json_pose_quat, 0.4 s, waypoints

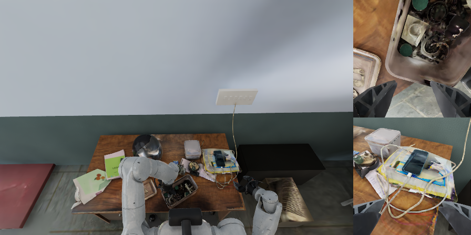R 354 -412 180, 74 30 -60, 38 -93 0, 79. L 291 108 125, -19 14 -97, -66 -75 2, 48. Camera -71 31 1301, 68 -1 -74, -2 -100 0
{"right": {"position": [0.354, -0.412, 0.180], "rotation": [0.087, -0.878, -0.170, -0.439], "gripper": 0.079}, "left": {"position": [0.291, 0.108, 0.125], "rotation": [0.032, -0.928, 0.352, 0.116], "gripper": 0.048}}

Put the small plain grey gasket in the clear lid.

{"left": {"position": [0.282, 0.074, 0.095], "rotation": [0.034, -0.927, 0.353, 0.118], "gripper": 0.047}}
